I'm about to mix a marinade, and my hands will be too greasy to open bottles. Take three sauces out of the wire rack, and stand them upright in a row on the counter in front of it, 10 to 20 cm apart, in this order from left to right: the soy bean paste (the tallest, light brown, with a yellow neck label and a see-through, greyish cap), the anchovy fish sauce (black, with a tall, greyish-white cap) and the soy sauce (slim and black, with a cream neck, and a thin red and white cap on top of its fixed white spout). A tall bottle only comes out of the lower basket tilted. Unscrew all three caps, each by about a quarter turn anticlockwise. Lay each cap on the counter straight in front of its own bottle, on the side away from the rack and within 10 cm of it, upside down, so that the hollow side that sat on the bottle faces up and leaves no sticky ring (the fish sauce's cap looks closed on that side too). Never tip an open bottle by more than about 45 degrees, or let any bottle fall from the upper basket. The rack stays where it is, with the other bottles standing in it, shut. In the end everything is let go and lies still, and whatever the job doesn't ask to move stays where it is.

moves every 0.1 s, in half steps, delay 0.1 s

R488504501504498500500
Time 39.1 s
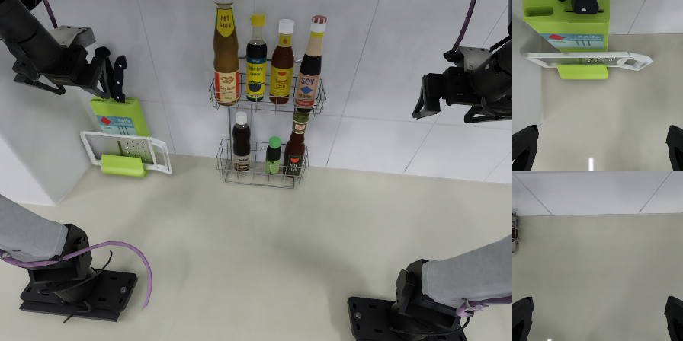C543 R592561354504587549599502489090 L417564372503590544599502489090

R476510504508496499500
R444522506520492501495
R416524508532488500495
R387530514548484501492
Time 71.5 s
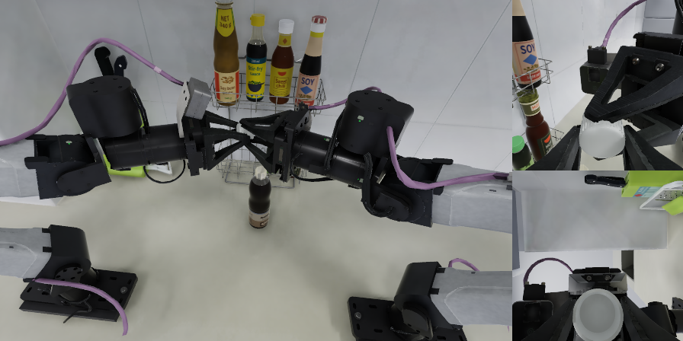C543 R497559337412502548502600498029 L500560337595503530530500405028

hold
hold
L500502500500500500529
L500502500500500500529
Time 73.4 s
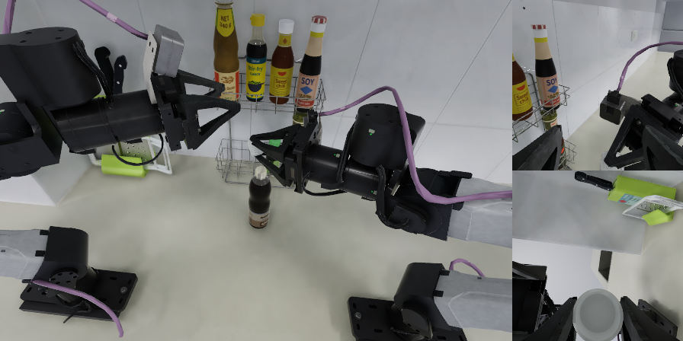C543 R502566333413511548521597515028 L497540335589500545545501411056

R518642473542502411490 L557502610493398509500
R521642483542500411490 L557522604496402502500
R523644486542498409490 L558528594498410496500
R526646496540494409490 L553514581501418488500
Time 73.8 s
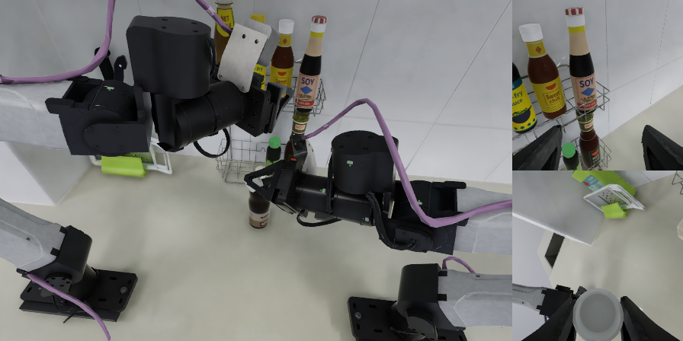C543 R501582327419532550552578535028 L514545349562511578578507438056

R526646498538490409490 L551504573503422484500
R528644506536486409490 L542502557503434484500
R526640506532480412490 L533506546501444486500
R527638508530476412490 L514506531501458490500
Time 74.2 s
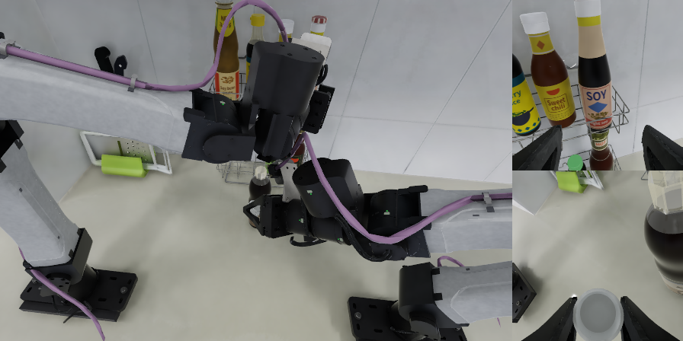C543 R502601326433553552575545550028 L526549361532508594594506467056

R527636508528474414490 L503504522499468492500
R522624507522478434490 L493506513500478498500
R515608507519484455490 L490506507500486500500
R510580505514490477490 L490510503500490502500
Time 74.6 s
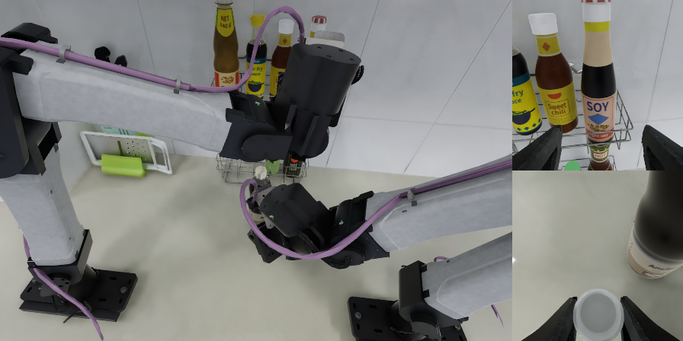C543 R505621327452571551578509561028 L529548364520506598598502480056

R510570501509494487490 L494514502498494504500
R508548501508496495490 L496514502498494504500
R506534502506498498490 L498514502
R508522501 L498512502
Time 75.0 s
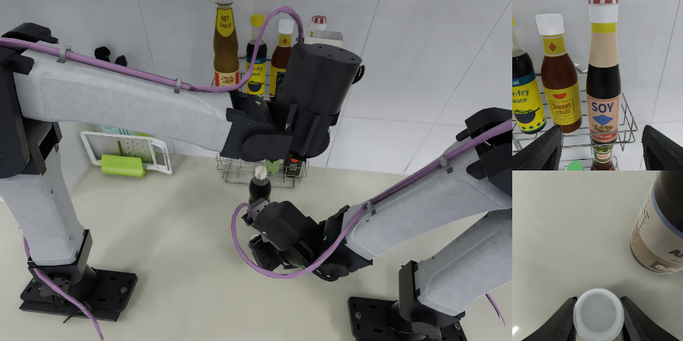C543 R505631328455572552576502564028 L528548364517506598598501483056

R510516499 L500508500
R516518497502500494490
R520522497501500490490
R524524494499500490490
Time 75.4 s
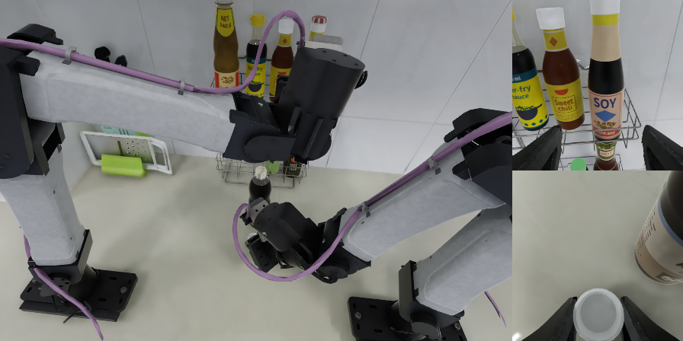C543 R504631328452570553576503565028 L528550364515507599599503484056

R524526494499500488490
R522522495499500490490
R514512497499500492490
R508506497
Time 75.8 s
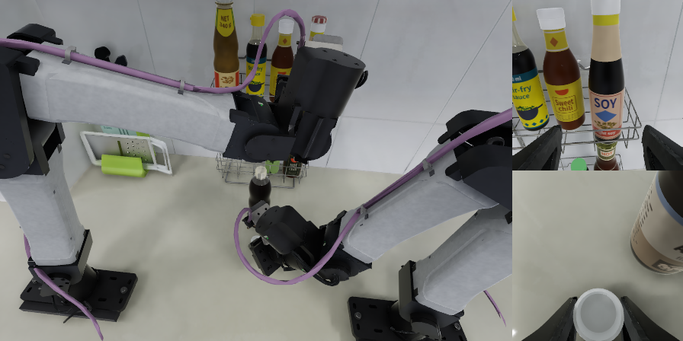C543 R506633328454571553576501565028 L528550364515507599599503484056

R504502498
hold
hold
hold
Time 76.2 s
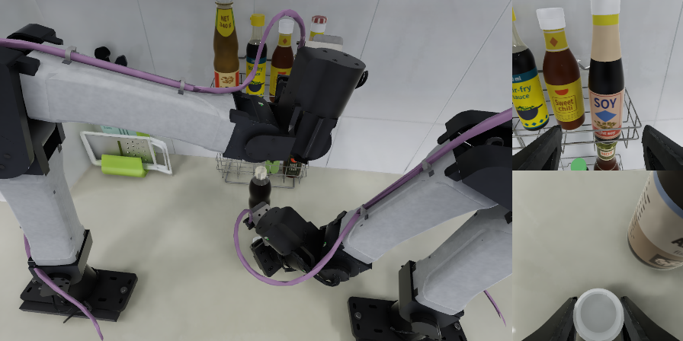C543 R507634328455572553576500565028 L528550364515507599599503484056

hold
R498498500
R496496502
R496496502
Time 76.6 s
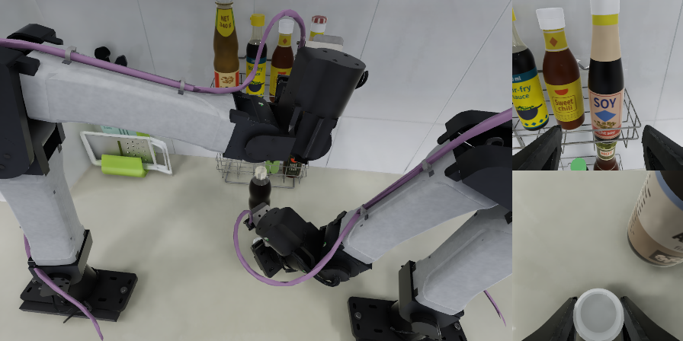C543 R507634327456573553576499565028 L528550364515507599599503484056

R496496502500500502527 L503500512
R496496502500500502527 L506500524
R496496502500500502521 L511502549
R496496500 L517502571
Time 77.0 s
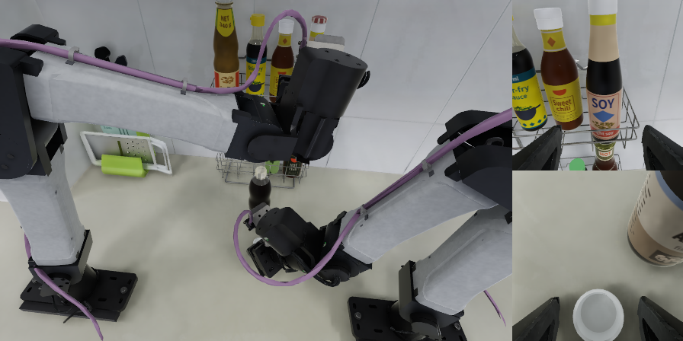C543 R507634327456573553576499565053 L529550365515507599599503484056

R498484498 L515500579
R500472496 L517498573
R515446489498502500500 L516496557502506498500
R531430482496504496500 L517494551502508498500
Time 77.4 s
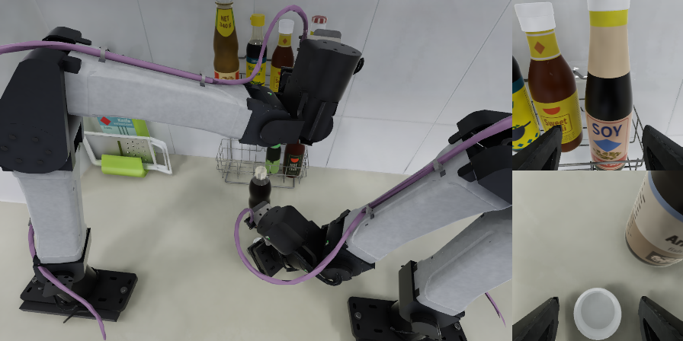C543 R507631327455572553576499565054 L530551376513508599599503487056

R570420473485512489500 L515494549502508500500
R608424465476518478500 L514494553502506500500
R640430465470524470500 L511494545
R656436464466524464500 L511496537
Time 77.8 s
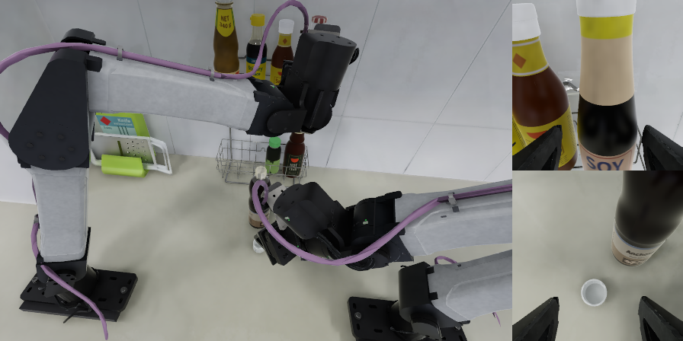C543 R511616325453570553577504563054 L531551383514507599599503486056

R659436479468526466500 L508496524
R652432490472524470500 L507496514
R639422505478520475500 L503496510
R621414514485516481500 L503496508
